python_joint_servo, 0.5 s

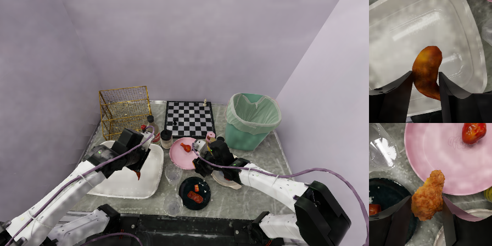R joints 38 81 42 -6 -16 -12, 254 -56 79, 37 63 -68, 84 -53 -3, 42. L joints -29 61 57 -55 -10 2, 221 219 168, 54 -10 -84, -42 -89 -16, 37. Camera -75 20 809, 63 1 -77, 4 -100 3
right.servo_j([0.661, 1.416, 0.738, -0.104, -0.274, -0.201])
right.gripper.move(0.042)
left.servo_j([-0.499, 1.060, 0.995, -0.958, -0.173, 0.030])
left.gripper.move(0.037)

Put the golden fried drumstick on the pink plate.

right.servo_j([0.704, 1.688, 0.956, 0.029, -0.208, -0.152])
right.gripper.move(0.037)
left.gripper.move(0.033)
